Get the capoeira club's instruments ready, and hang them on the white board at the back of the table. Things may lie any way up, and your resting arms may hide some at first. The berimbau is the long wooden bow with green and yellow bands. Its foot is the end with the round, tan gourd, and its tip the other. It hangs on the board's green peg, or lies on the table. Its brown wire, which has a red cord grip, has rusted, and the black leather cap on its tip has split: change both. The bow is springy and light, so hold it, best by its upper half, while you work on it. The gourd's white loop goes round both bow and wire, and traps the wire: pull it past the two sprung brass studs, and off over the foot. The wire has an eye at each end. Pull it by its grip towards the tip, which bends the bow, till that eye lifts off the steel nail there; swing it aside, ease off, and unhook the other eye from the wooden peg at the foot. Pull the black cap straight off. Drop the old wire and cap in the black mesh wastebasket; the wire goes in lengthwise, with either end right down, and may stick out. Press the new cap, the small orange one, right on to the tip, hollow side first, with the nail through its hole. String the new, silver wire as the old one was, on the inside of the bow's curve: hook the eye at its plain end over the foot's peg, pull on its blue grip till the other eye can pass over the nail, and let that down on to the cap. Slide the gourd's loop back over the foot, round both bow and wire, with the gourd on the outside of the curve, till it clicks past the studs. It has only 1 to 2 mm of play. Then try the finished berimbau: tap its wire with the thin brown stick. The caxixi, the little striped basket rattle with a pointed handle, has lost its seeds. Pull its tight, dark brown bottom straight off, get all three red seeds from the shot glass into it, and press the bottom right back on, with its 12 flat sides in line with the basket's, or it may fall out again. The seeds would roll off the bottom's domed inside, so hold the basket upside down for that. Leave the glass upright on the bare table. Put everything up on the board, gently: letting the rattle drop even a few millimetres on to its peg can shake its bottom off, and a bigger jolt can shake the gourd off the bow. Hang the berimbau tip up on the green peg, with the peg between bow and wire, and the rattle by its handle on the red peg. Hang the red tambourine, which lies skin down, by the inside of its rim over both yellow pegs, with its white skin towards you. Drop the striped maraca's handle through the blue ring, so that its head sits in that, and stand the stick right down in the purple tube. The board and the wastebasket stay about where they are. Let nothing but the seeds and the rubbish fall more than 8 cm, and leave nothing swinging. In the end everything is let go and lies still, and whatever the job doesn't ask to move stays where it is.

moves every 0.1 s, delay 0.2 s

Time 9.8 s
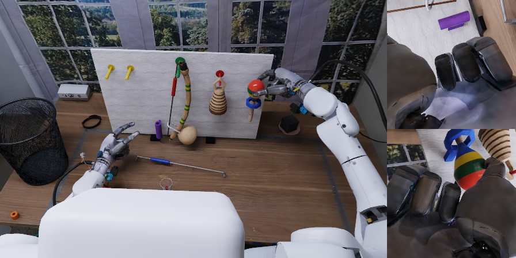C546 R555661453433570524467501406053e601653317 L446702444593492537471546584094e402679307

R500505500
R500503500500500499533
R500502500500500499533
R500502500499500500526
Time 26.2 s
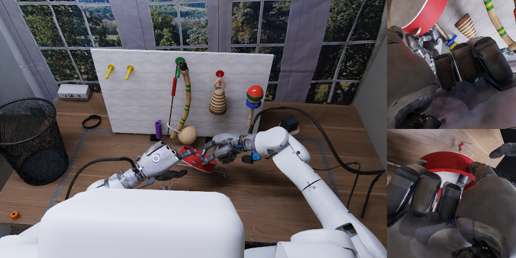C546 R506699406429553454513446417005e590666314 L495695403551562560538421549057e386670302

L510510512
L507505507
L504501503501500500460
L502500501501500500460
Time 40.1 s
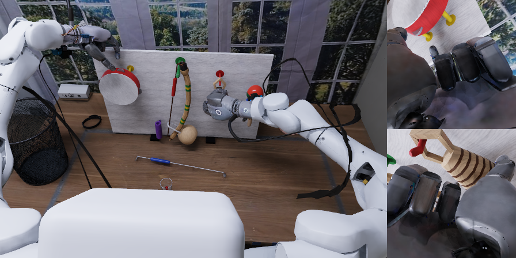C546 R524675459506527596600500494080e600634335 L433637461517598510505489599045e386626347

R499499500500500500460
R498500500500500500460
R498500500500500500460
R498499499500500500460
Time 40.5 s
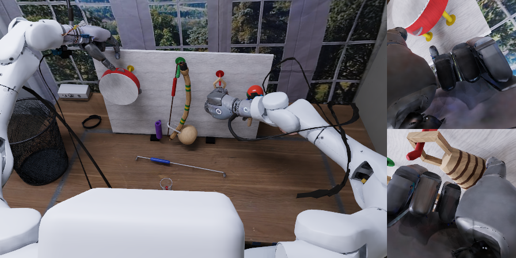C546 R524675459507527596600500493055e600634336 L433637461517598510505489599045e386626347

R498499499
R498500499
R498499499
R498500499
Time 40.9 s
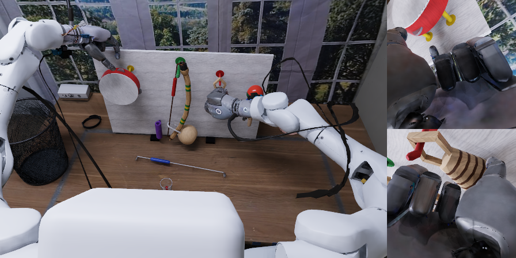C546 R524675459507527596600500493055e600634335 L433637461517598510505489599045e386626347

R498499499
R498499499
R497500499
R497499499
R498500499
R498500499
R498500499
R498500499
R498500499
R498492499
R499485499
R498485488
R500488478
R499495469
R497499464
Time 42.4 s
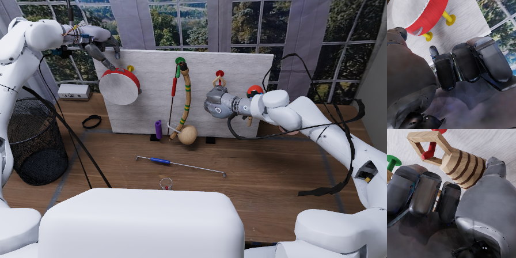C546 R523671455507527596600500493055e603632333 L433637461517598510505489599045e386626347

R497502469497501508490
R498504476494503515490
R504510485491505522490
R505514489489507527490
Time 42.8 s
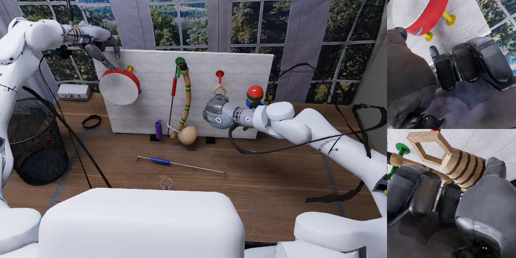C546 R522672442505532594599510491055e608632324 L433637461517598510505489599045e386626347

R507517492487508528490
R507518491487507528490
R507517492488507528490
R507518492487508527490
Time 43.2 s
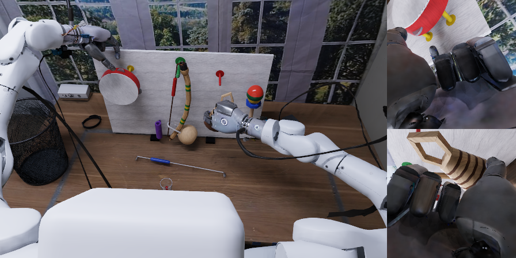C546 R522676437496548588586547478055e609637318 L433637461517598510505489599045e386627347

R506518491487508528490e496524484 L510508489499498496540
R505516490488507528490e495525484 L520515477498497491540
R507517491488507528490 L531527465496496488518
R507517492488508528490 L537535459495495486500
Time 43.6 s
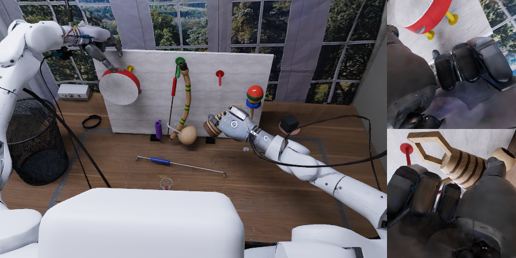C546 R523683433482559579557572460055e608644312 L437638458524597510502490599083e384631343

R505516491488508528490 L542538458495495484500
R505517490487507528490 L543540459495495483500
R505516491487507528490 L544541461495494483500
R505516491488507528490 L546540462494494482500
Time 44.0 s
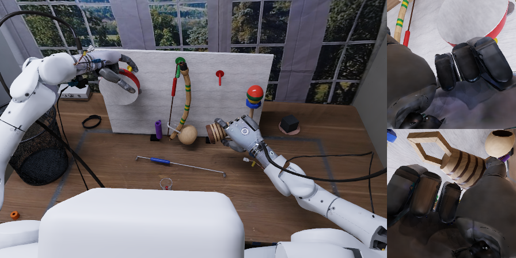C546 R525689429464561571519579442055e605653307 L452649443545589507491496600086e381646330

R504516490488507528490 L549540464494495481500
R505517490488507528490 L549540467494494481500
R505515490488507528490 L551541469494494480500
R505515490488507528490 L553541470494494479500
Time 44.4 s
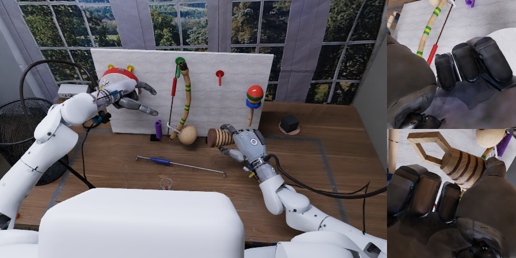C546 R526694426447553566481568429055e600661302 L469663430565575507482506598086e386662317

R505515490488507529490 L554542473493494479500
R505515490488507529490e480523478 L554542475493494479500
R505515491488507528490e479523475 L555542480493494478500
R507515491487508528490 L555544483493494478500
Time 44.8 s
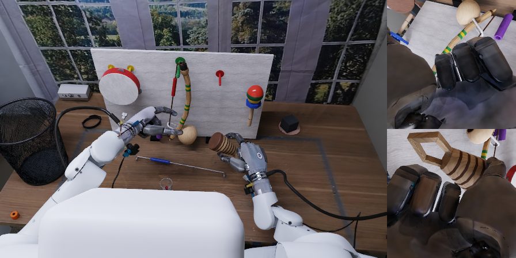C546 R527700422433538563450540423055e594669295 L489677421583554511476519595086e400678305

R507514492488507526490 L552541488493494480500
R504511491490506524490 L548537493494494482500
R503508493493505517490 L537527497496496486500
R502506496495503512490e487509486 L528521498496498490500
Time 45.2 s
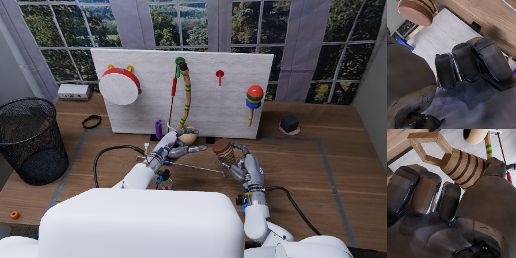C546 R529706418427522565434504425054e587675288 L508692418594530516474533591086e417687296

R502501499498501507490e490506490 L514511499498498495500
R505499500 L506503499
R505500501
R502499501
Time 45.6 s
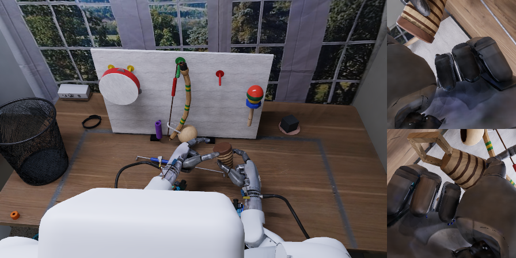C546 R529708416427517566433493426054e583678284 L515697417596522518475538589086e425689294

R502498501
R502499501
R502499501
R502499501
R502499501
R502499501
R501499501
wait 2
L508504501
L517507502499499500500
L523508503
L524505504
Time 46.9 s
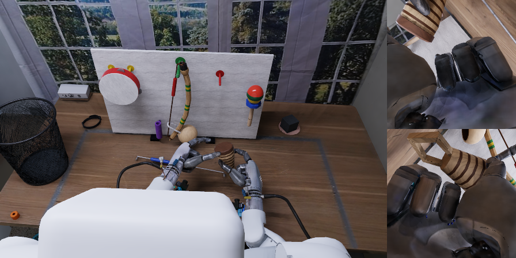C546 R529708417427516566432494427054e584678284 L518699417596522519474539588086e427689295

L517503504
L512501503
L505500502500500500460
L502499501500500500460
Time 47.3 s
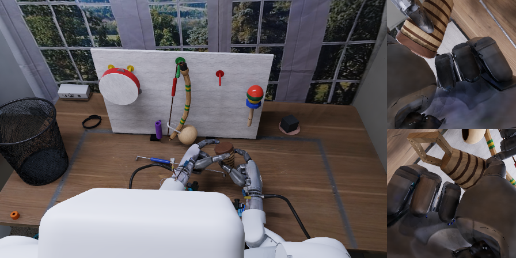C546 R529708417427516566432494427054e583678284 L525701418596522518474539588086e431689297

L500499501500500500460
L500500501500500500460
L500500501500500500460
L500500501500500500460
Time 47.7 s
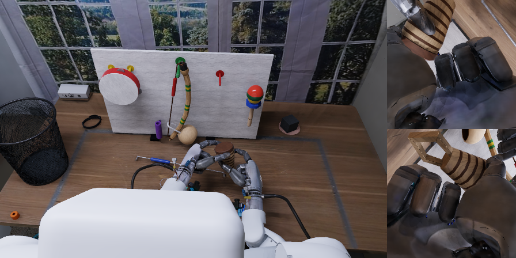C546 R529708417427516566432494427054e583678284 L525700419596522518474539588061e432689297

L500499501
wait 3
L499496502
L498493503
L497489504
L496486505
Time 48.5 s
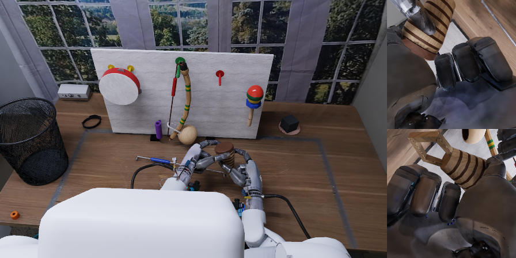C546 R529707417427516566432494427054e583678284 L525700419596523518474540588061e432688297

L493478508
R501503499 L490471511
R501502499 L490471511
L493478508
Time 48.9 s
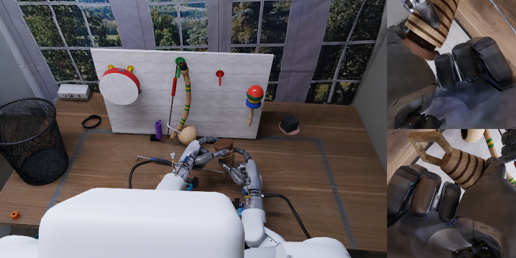C546 R529707417427516566432494427054e583678284 L523693421596522518474540588061e431688299

L496488504
L498494502
hold
hold
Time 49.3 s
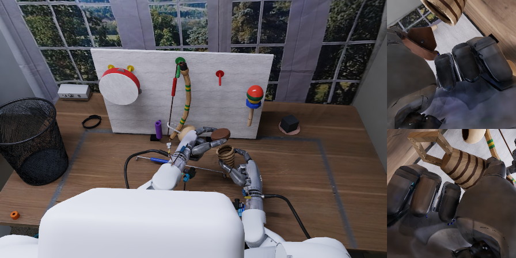C546 R529708417427516566432494427054e583678284 L522688423596522519474539588061e429688300

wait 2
L483507498500500505490
L467514496500500510490
L448522495500499515490
L439527492500499517490
L434528492500499518490
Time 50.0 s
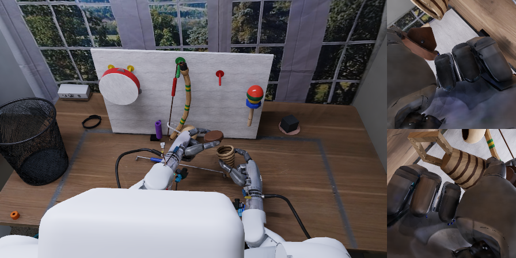C546 R529707417427516566432494427054e584678284 L511692422593533518470536588061e421687299

L434529491500499519490
L435528492500499519490
L435528491500500518490
L435529491500500518490
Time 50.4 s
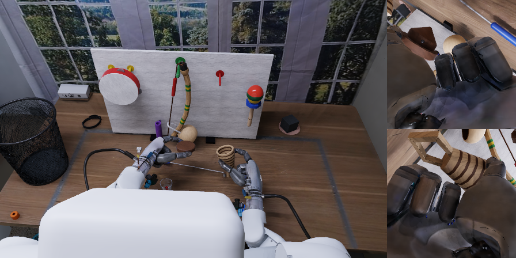C546 R529707417427516566432494427054e584678284 L485703419581555519461526588061e404683294

L435529491500499519490
L436528490500499519490
L436528490500500518490
L435529490499500518490
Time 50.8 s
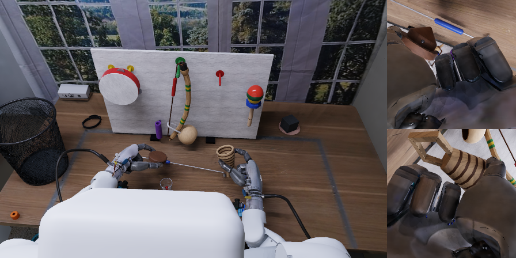C546 R529707417427516566432494427054e584678284 L459714417564574521455514588061e389675290

L434531490499499519490
L445532492500499516490
L456534493499500512490
L477529494499500506490
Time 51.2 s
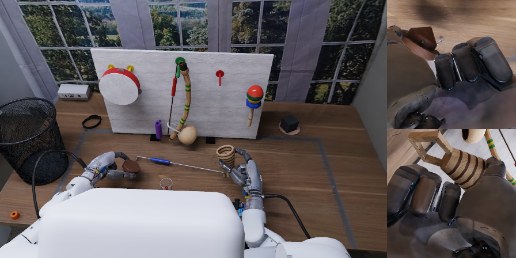C546 R529707417427516566432494427054e584678284 L435724415544587522452502588061e380667286

L492522496
L501512497
L500505499
L500500501500500501531
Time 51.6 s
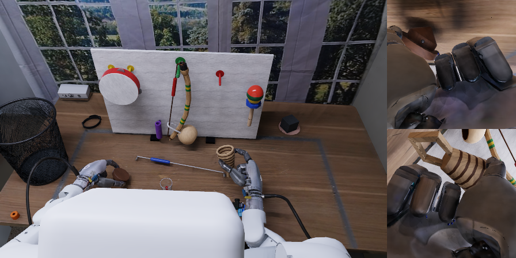C546 R529707417427516566432494427054e584678284 L429732413539589521452500588061e379666286

L500500500500500501531
L500501500500500500522
hold
hold
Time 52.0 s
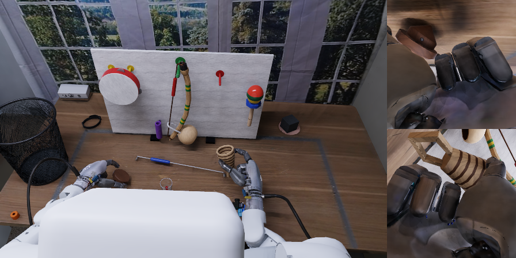C546 R529707417427516566432494427054e584678284 L429733413539590521452500588086e379666286

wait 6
L496489497
L491479495
L493472492501502499500
L497471490501505498500
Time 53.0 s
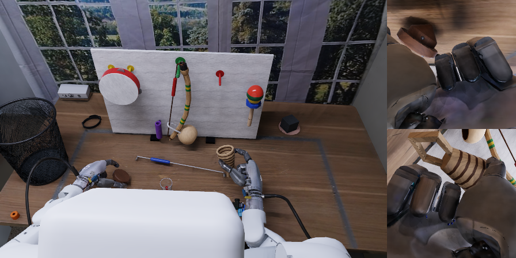C546 R529707417427516566432494427054e584678284 L428729413540589521452500588086e378664285

L524483488501512494500
L547495488503518490500
L558503487503521488477
L558504489502521488477
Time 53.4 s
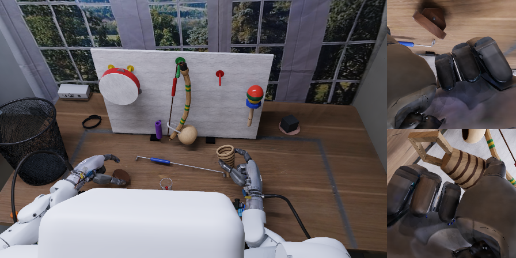C546 R529707417427516566432494427054e584678284 L437721408551585516467501595086e375661284

L553502492502519488493
L549501494503517489500
L537501496502513492500
L527501498501509495500
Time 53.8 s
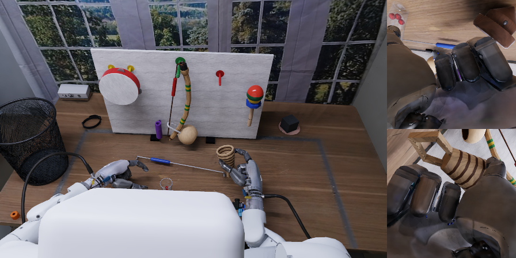C546 R529707417427516566432494427054e584678284 L459722403567574502495501600064e379666291

L513500500501504498500
L504500501
hold
hold
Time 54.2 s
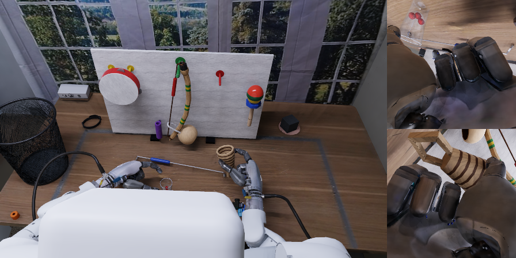C546 R529707417427516566432494427054e584678284 L466722402570571498503500600064e383669296

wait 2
L508507499
L516514498
L520518498
L520519499
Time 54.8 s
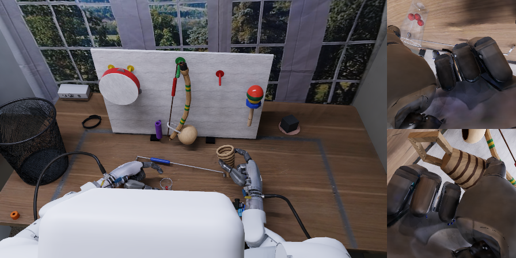C546 R529707417427516566432494427054e584678284 L468724402570571498503500600064e384670296

L514513500
L509508500
L503504502500500500460
L501502501500500500460
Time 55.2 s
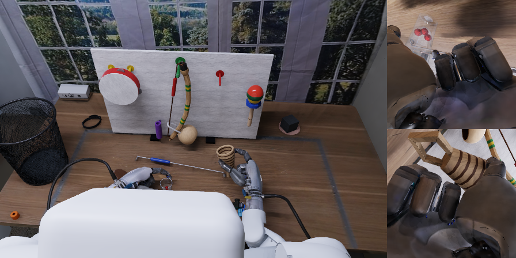C546 R529707417427516566432494427054e584678284 L475730401570571498503500600064e389674298

L500500501500500500465
L500500500500500500474
L500500500500500500474
L500500500500500500474
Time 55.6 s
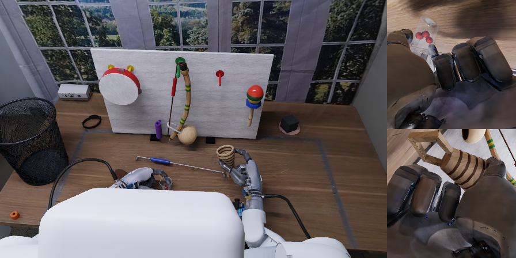C546 R529707417427516566432494427054e584678284 L475731402570571498503500600030e389674298

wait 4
L500489500
L500477500
L503463507504503503490
L507457514507506506490
L514453528513510511490
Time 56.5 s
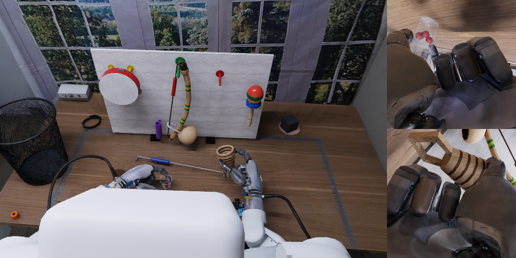C546 R529707417427516566432494427054e583678284 L476724402569572497505500600030e388672300

Re495503496 L519453538517513515490
Re494503495 L522456542519514516490
L524460542519515516490
L524468542519515516490
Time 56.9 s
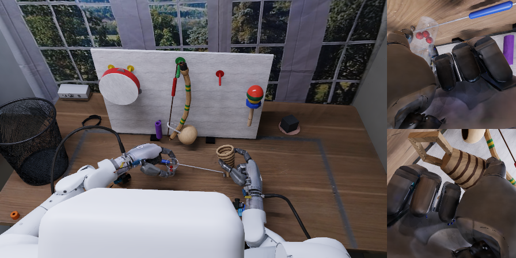C546 R529707417427516566432493427054e583678283 L482708414553585503524482595030e388668312

L525472543519515516490
R486501500497495504490 L523478539517514514490
R473500500494489508490 L521483536515513513490
R464497501493485510490 L515490527511509510490
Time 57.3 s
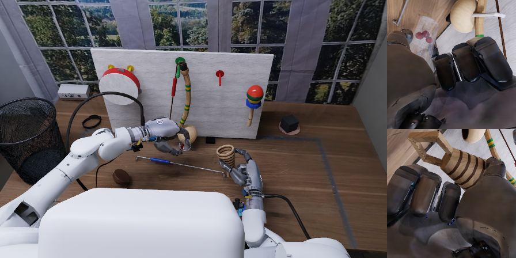C546 R528708417425516564434491425054e582678284 L492700428535592516549467581030e395662331

R460495501492483511490 L512493520508506507490
R468496501494486509490 L507497510504503503490
R477496501496490507490 L503498504
R489499501498495504490
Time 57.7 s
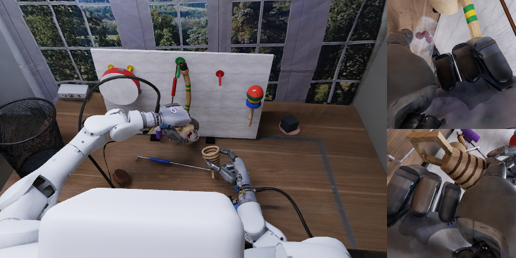C546 R513707417411510545454474415054e583678287 L497698436527593524560464571030e402656342

R496500500
hold
hold
hold
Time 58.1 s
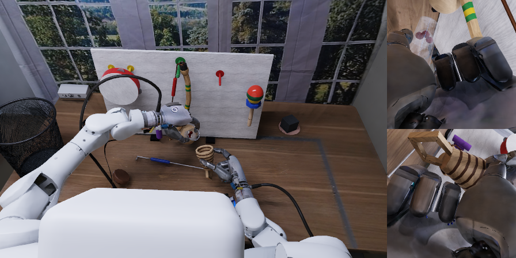C546 R511708417409508541459471414054e583678288 L497698437527593524560464571030e402656342

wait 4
L502498498507501504490
L504497495513501507490
L508496491517501509490
L508498489520501511490
L508497488520501510490
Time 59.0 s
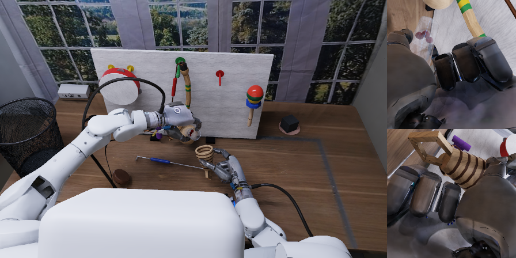C546 R510707417409507541459471414054e583678289 L498696436519590540564458564030e400657340

L508498487518501509490
L506499489516501509490
L505498490515501509490
L503498491515500508490
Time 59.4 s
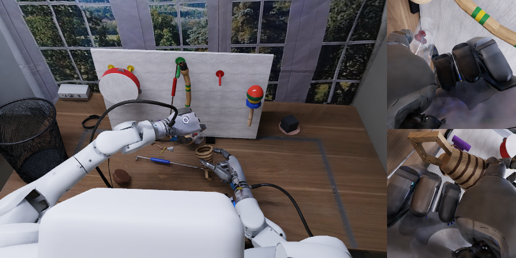C546 R510707417409507541459471414054e583678289 L500694433507577564571451550030e396661334

L503498491515500508490
L504499490514500508490
L504499491514500508490
L504499491515500508490
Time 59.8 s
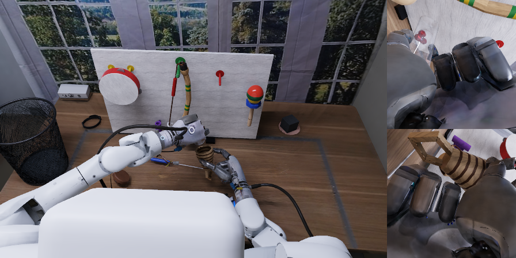C546 R510707417409507541459471414054e583678289 L501692432500563578577450540030e395662331

L504500490515500509490
L505500489515501509490
L505500490515501508490
L504500491515500508490
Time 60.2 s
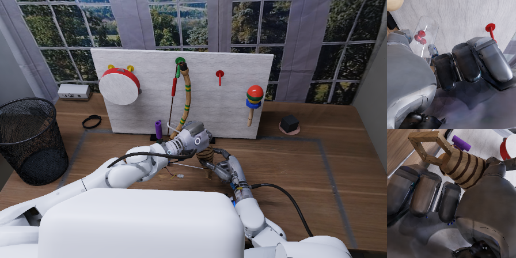C546 R510707417409507541459471414054e583678289 L503690429492539592584453527030e395665327

L504501490515500508490
L504501490515500508490
L504501491514500508490
L504502493511500506490
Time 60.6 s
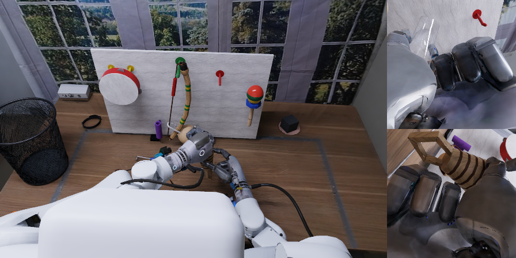C546 R510707417409507541459471414054e583678289 L504688426489514598589458516030e395667325

L503502494509500505490
L501502496505500503490
L500503498
hold
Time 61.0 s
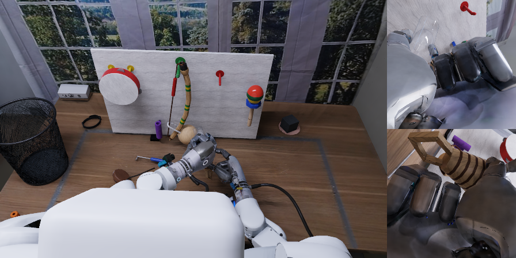C546 R510707417409507541459471414054e583678289 L505689424489500599592463510030e396669324

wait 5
L496493506
L492486512
L476489508498497491490
L463496501495494482490
